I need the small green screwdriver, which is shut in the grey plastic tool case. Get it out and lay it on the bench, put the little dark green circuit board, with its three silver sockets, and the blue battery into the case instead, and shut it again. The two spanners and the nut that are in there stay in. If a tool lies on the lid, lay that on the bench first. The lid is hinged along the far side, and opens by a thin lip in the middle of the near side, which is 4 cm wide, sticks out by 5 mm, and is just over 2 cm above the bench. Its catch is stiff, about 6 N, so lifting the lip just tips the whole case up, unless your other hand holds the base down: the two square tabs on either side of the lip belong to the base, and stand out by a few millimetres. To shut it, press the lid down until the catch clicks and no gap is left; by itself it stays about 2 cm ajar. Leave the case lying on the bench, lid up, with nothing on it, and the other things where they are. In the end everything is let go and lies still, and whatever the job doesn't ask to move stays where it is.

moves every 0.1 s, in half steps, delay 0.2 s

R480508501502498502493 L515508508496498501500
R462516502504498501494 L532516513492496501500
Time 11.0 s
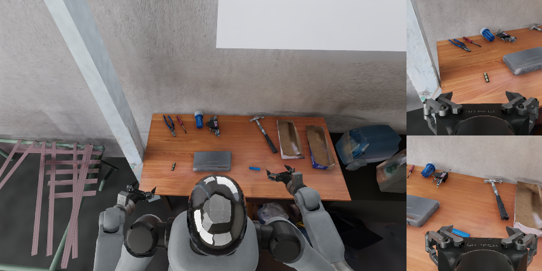C556 R600793398482558580597497524102e629747249 L429791373525558578595501469102e420746226

R441524499507496503483e516486512 L554518520490496502489e464514530
R429524501507494505486e521484517 L561520525488496502489e420490543
R428532495505492503490 L564522522488496500492
R429528499507494503484 L562524520488496502490
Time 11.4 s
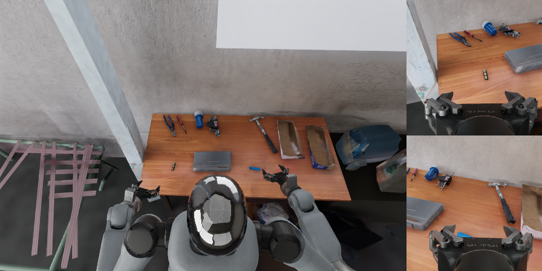C556 R592796399481554582597497525090e630747250 L435796376521563575596500473096e415747231

R427528502507496505486 L564528518486496502492e374468613
R425530502507494507490e493526519 L566526520486498502494e396490632
R454520501505496503500e501512516 L545516513492500501500
R457522499502496502486 L543516515492498501492
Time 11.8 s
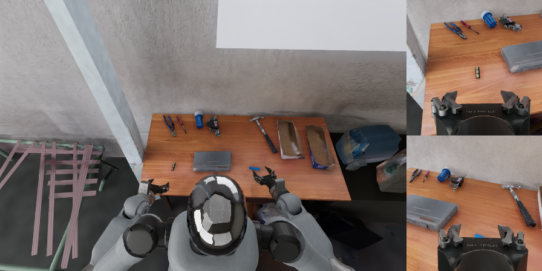C556 R578801399476549584596498529072e629750253 L447801381517570569598498478085e392743248

R444522503507496503486 L550526518488494502492e468534617
R429532501507496505490 L559526525488496502494e477542633
R454522501 L537518516492498501500
R454520501505496503486 L537518516492496501492
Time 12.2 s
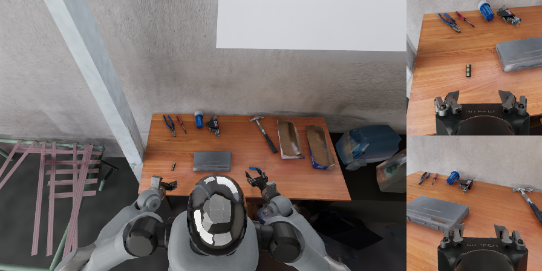C556 R567805399473545585595498531059e627755255 L457805384514575564598498482077e384748269

R444522505507496503486 L548528519486492502492e522556600
R429534499505496505490 L561528525486494502494e533558616
R454520501505498503500 L536518521492498503500
R454522501505496503486 L539520518492496501491
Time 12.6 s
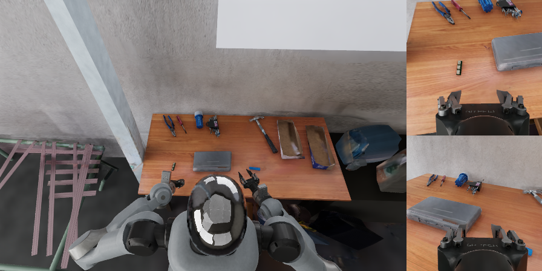C556 R556810399470541586594499534046e622761257 L466809388510581558599498486069e387758287

R444524505507496503486 L548528521488494502492e553550575
R429534501507496505490 L563530524486494500494e561548587
R454522501505498503500 L533520519492494503500
R455524499503496504486 L535520519492496501492
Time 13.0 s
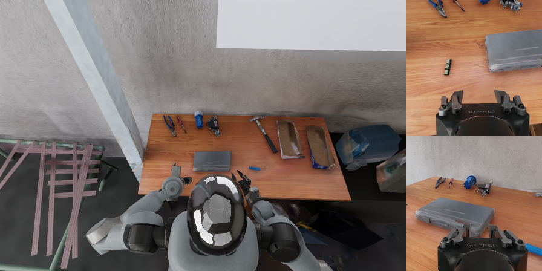C556 R545814400467536587593499536033e617768259 L475814392507585553599498489061e396767302

R444522503507496503487 L546526521486494502492e546518574
R427532502507494503490 L557530525486492502494e517470633
R454522501 L533520519492494503500
R460520500502498502489 L521520519493496505492
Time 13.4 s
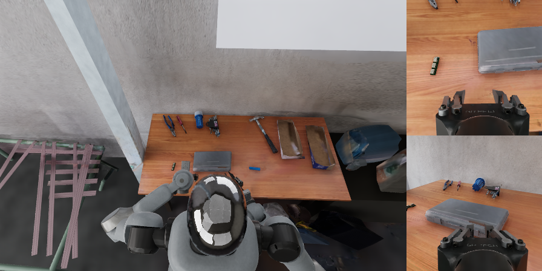C556 R534818400463532587592500539020e610773260 L485818395505589546600498494054e405772316

R456518503507498503490 L533522515490496502493e512456589
R449522500505496503493 L532518523492496503495
R464522500502496502500 L525518516492496503500
R470514501 L522514511494496503500e520478547
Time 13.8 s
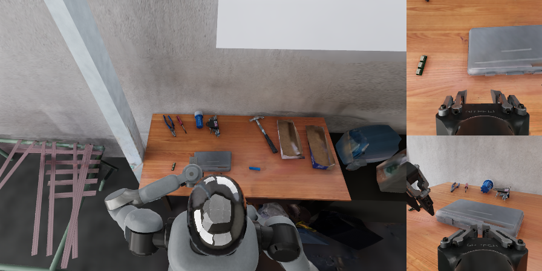C556 R525822401461528588591500541008e605777263 L492822399502591540600499497047e406763335

R482508501 L509508509e504472538
R484506503502500502494 L509506507498500500500
R486506502504500501494 L509508505496500501500
R484510499 L511508506e507476531
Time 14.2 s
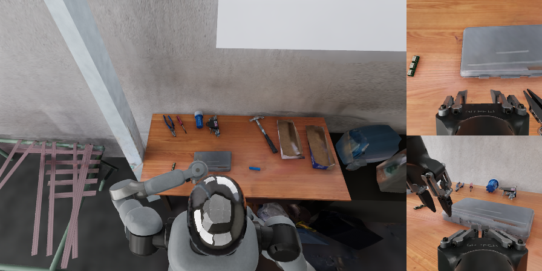C556 R520824401460527588591500542004e602780264 L496824400500593537600500499046e409759344

R486508500 L511506504498498500500e506468536
R486506500 L505504507
R486504500502498500500 L507506507496498501500
R486504500 L511508504e511476529
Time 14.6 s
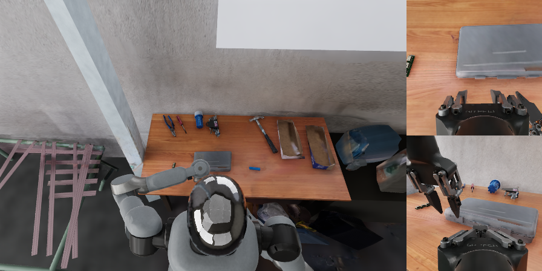C556 R517825401459525588591500542000e600781265 L498825401500593536600500500046e411755349

R492504501 L505504505e503464532
R494502501 L497502505
L496502503
hold
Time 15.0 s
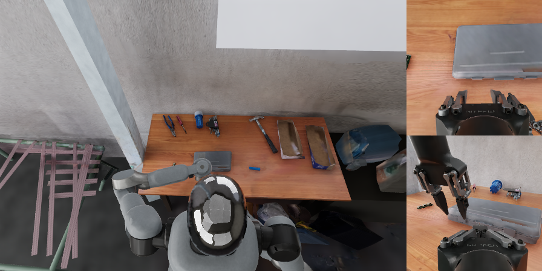C556 R516826401459525588591500543000e599781265 L500826402500594534600500500046e412752353

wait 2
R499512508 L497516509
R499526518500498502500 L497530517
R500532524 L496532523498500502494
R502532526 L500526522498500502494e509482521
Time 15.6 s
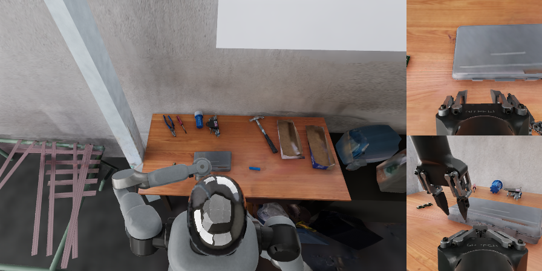C556 R515827402458524588590500543000e598782266 L500828403500594534600500501046e412751354

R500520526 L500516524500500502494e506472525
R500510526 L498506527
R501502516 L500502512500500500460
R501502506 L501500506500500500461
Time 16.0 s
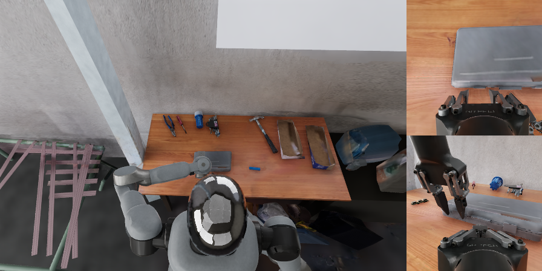C556 R515832407458524587590500544000e596784271 L499832408499594534600501501040e413748356

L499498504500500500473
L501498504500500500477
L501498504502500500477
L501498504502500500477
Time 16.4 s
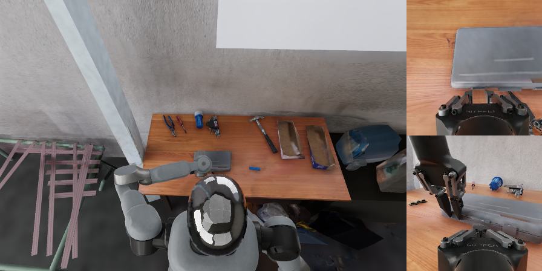C556 R515832408458524587590500544000e595785272 L499833408499594534600501501024e413748357

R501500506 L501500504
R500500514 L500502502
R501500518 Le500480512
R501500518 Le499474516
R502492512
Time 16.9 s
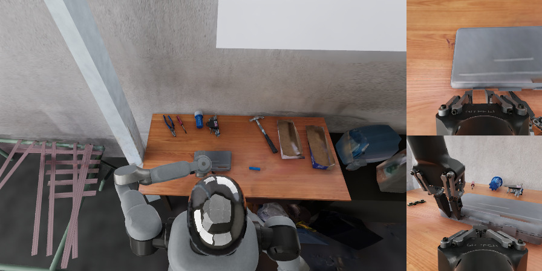C556 R515832410458524587590500544000e595785273 L499833409499594534600501501024e413748357

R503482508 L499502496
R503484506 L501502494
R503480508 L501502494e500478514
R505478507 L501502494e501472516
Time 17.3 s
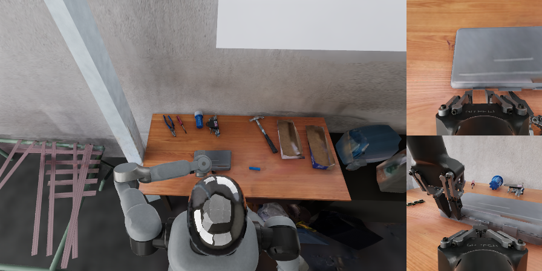C556 R515832411457525587590501544000e595785274 L499832410499594535600501501024e413745359

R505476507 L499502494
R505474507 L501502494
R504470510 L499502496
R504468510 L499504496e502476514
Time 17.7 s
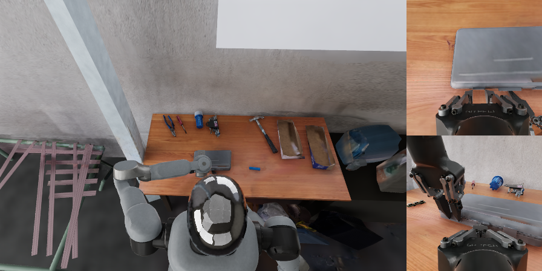C556 R515831411457526587590501544000e595785274 L499832410499594535600501501024e413742361

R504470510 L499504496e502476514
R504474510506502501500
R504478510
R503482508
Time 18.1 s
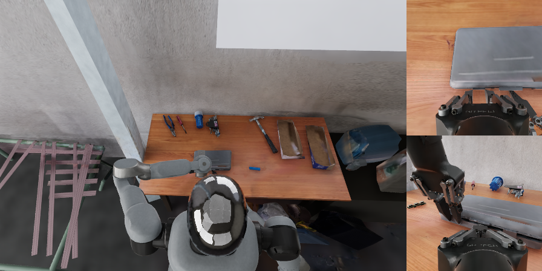C556 R515830411457526587590500544000e596785274 L499832409499594535600500501024e413740362

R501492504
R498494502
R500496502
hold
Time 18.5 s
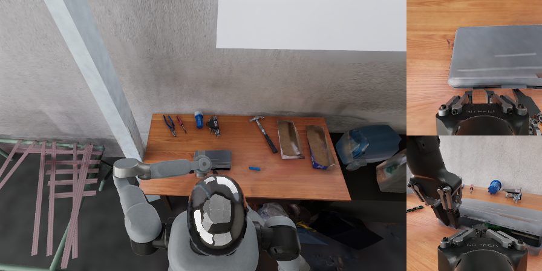C556 R515828412458524587590500543000e596785274 L499833409499594535600500501024e413740362

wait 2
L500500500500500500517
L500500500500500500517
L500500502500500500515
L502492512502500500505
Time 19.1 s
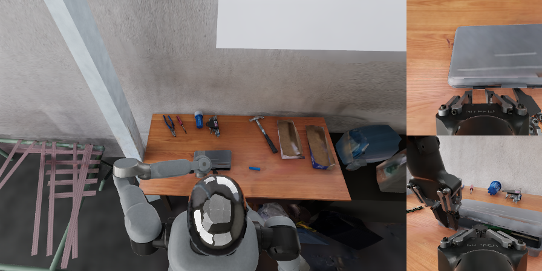C556 R515827412458524588590500543000e596785274 L499833408499594534600501500030e413739362

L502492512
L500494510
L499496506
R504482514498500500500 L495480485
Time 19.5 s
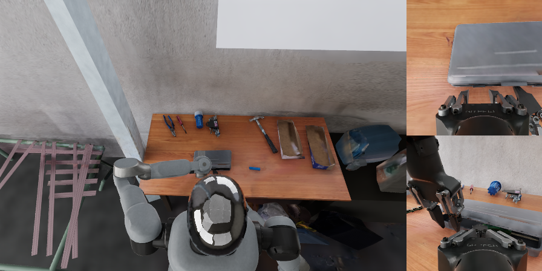C556 R515827412458524588590500543000e596785274 L499833408499594534600501500039e413739362

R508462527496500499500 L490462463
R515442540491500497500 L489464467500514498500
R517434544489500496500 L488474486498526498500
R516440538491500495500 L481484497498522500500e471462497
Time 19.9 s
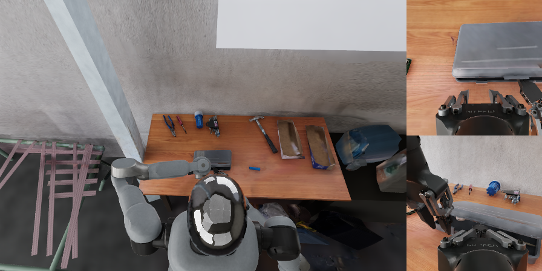C556 R516824415458528586590500543000e596785276 L498829405499594534600501499039e411737362

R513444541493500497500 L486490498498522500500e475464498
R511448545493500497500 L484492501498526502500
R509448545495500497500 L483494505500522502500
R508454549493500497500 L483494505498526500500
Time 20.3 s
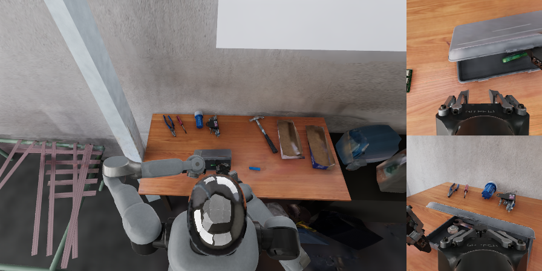C556 R520814423459536584590500543000e598785283 L495825404505594532598501481039e405731360

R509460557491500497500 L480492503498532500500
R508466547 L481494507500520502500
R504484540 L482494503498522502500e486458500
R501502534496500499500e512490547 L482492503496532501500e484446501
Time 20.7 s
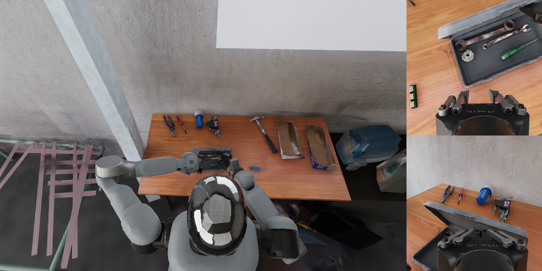C556 R522805433460541582590500543000e597786294 L492824406511595531593502463039e399726358

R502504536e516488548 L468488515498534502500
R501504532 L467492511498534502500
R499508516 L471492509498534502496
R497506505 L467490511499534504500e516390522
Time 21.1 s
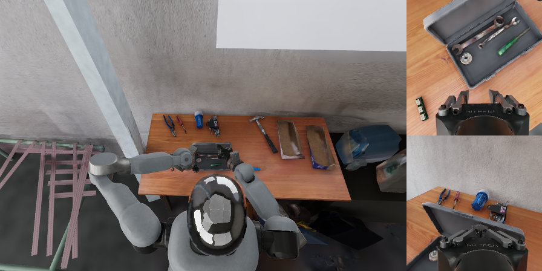C556 R523803440461542582590500543000e598784302 L489821407517595526582501442039e397716358

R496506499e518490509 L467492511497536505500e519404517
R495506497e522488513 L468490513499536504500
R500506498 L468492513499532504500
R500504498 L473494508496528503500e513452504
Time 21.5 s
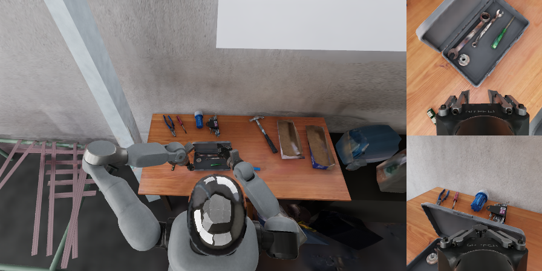C556 R522803442461542582590500543000e599784304 L484819409523595520563501422036e399698360

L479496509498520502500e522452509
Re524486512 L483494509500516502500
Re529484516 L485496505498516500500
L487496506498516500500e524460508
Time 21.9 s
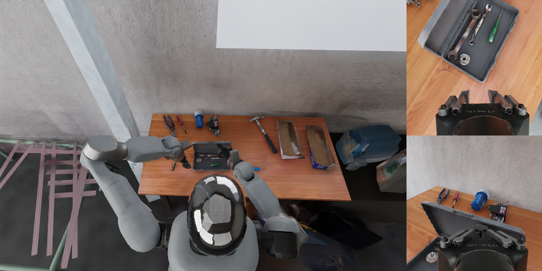C556 R522804442461542582590500543000e601783305 L480817411524596514547501412036e401690361

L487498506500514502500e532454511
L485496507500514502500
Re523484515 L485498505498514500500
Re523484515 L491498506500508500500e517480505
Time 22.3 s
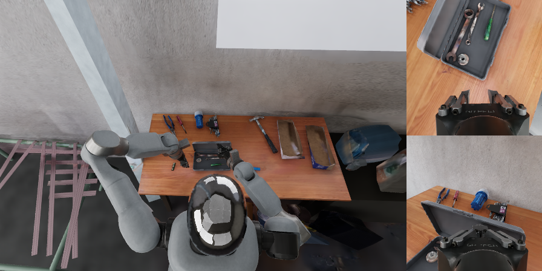C556 R522804442461542582590500543000e604781306 L478816412526596511536501407036e405683363

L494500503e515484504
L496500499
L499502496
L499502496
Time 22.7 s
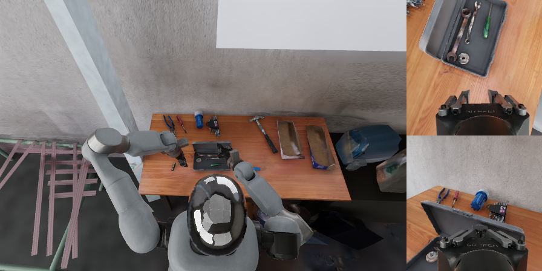C556 R522804442461542582590500543000e606780308 L477816413526596510532501405036e407680363

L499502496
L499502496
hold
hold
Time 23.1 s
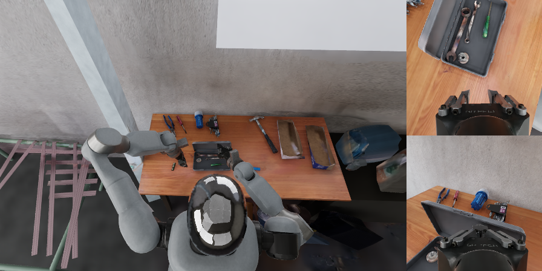C556 R522804442461542582590500543000e606780307 L477816412526596509532501405036e407680363

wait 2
R500500474
R500500447
R514506439495490493514 L527502504498502502500e540486520
R534510446490480485507e580448495 L552504508498506502500e564484534
R548508470489482484507e584436517 L568502517501510504500
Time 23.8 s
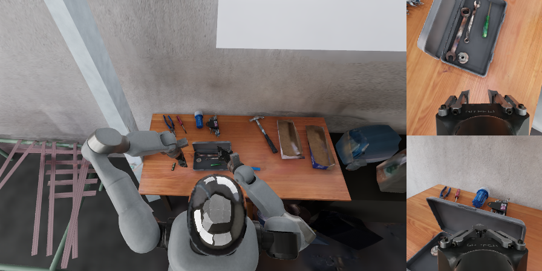C556 R523805435460543581590500544001e609778305 L477816412526596509532500405036e409680364

R542504485491482483500 L564506518501510504500
R533504489492482485500 L571506515501510504500
R524502496494490491500 L544502511
R524506496494492491500e536454525 L546502511500506502500e562490518
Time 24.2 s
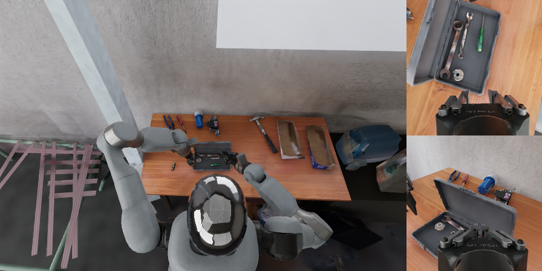C556 R530807429455554571583495556007e623768306 L490817414524597507525500403036e422679371

R527512490492486487500e546440531 L557506513499508504500e577492522
R541510493491484483500 L574502516501510504500
R528506496494490491500 L543502515
R526506496494490491507 L546508511500506502500
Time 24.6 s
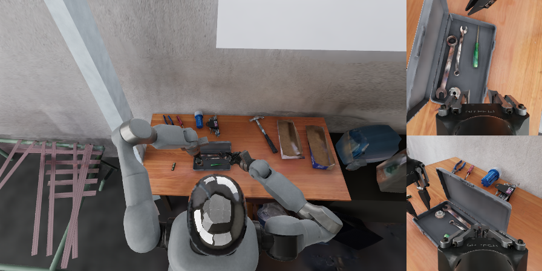C556 R535808427453561564577492564007e630759311 L502818415522597505520500402036e434679375

R529510489492486487507e528446526 L559516513498508502500
R542508495492484485505e533434531 L577518512498508502500
R530506499494490489500 L543510513
R536508498492488487505 L536524510500502500500
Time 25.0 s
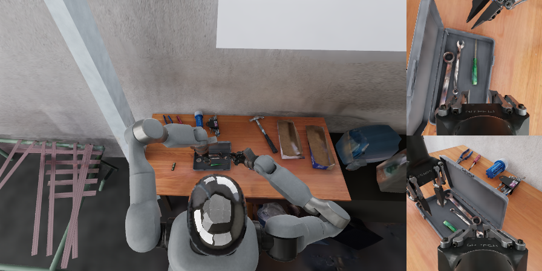C556 R541810425452568556570490571013e635751315 L513821417521598503516500401036e444682378

R544514485487478482505 L538544512
R563514492486476476507e520436533 L531534503
R563514492486478476505e516436536 L513508506
R563514490486476478507 L503496508
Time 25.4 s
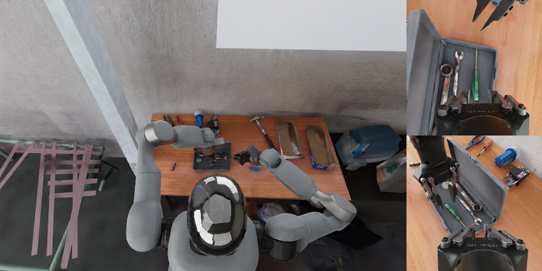C556 R548812422453577544558489581018e638742319 L520827418520598503514500401036e452688380

R561516490486476478505 L505496503
R562514492486478478507 L504498501
R555512491486476478505 L504498501
R555514491486476478507
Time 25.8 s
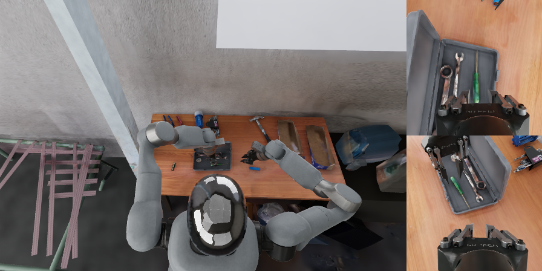C556 R560815419460587527541490591025e640732326 L521827419521598503514500401036e453689380

R555514489486476478505
R555520489487478480507e489468534
R547522492490482485505e490476528
R541522493492486487500
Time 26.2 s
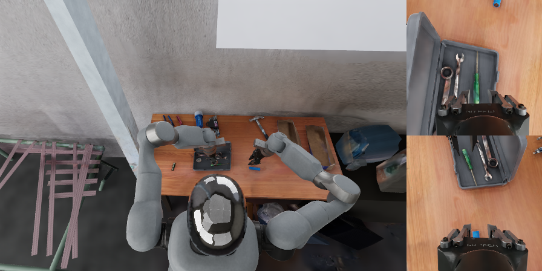C556 R571818416470595512523495597032e638726332 L521827419521598503514500401036e453689380

R526516496494492491500
R516516497497496494500
R512518498
R512518496498498498500
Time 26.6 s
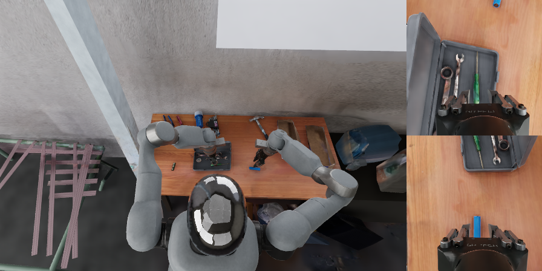C556 R578822415477597504514499599036e637723336 L521827419521598503514500401036e453689380

R509516494
R508514497498498498500
R508514497
R507514495
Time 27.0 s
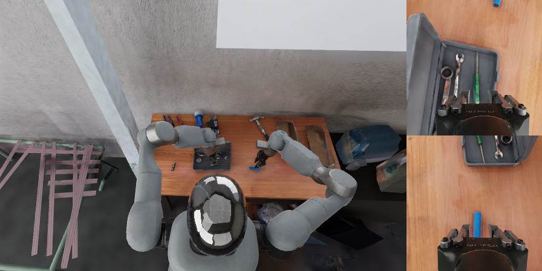C556 R580825414478597503513500599036e637723336 L521827419521598503514500401036e453689380

R507514495500498498500
R508510497
R504506499
R502504500
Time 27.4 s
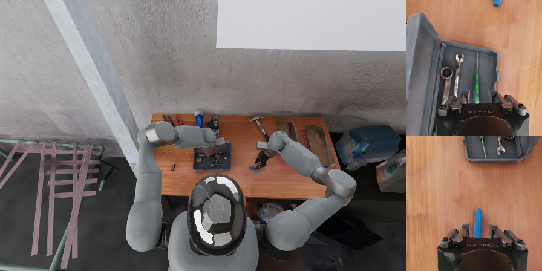C556 R582827414479598503512500599036e636724336 L521827419521598503514500401036e453689380

hold
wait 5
R497520496500502498500 L505518505
R497540494500504498500 L509538509500498502500
R497542492 L509540507
